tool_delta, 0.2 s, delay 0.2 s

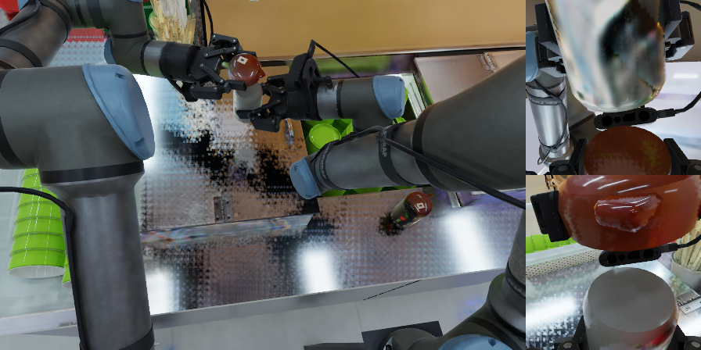R 6 629 479, -86 44 27, 30 0 95, 63. L 7 527 476, 92 -23 -31, 28 -15 95, 65. Camera 855, 6 90 43, 100 -7 0

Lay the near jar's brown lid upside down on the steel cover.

R415500520500500500459 L510479468516516589460
